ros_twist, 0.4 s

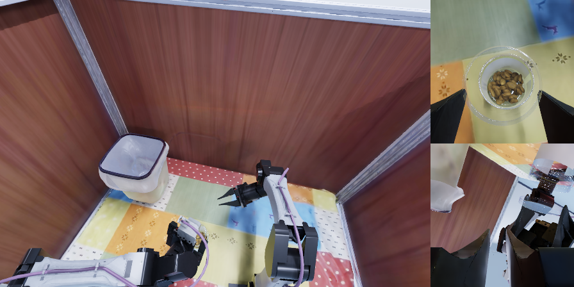R 269 -81 205, -5 79 -61, -85 -35 -39, 18. L 149 19 149, 81 -33 -48, -39 -92 -2, 85. Camera -45 -56 871, 67 2 -74, 7 -100 3

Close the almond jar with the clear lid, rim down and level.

right_twist: {linear: {x: 0.000, y: 0.000, z: 0.000}, angular: {x: 0.00, y: 0.00, z: 0.00}}
right_gripper: {position: 0.018}
left_twist: {linear: {x: 0.000, y: -0.008, z: -0.023}, angular: {x: 0.00, y: 0.00, z: 0.00}}
left_gripper: {position: 0.044}
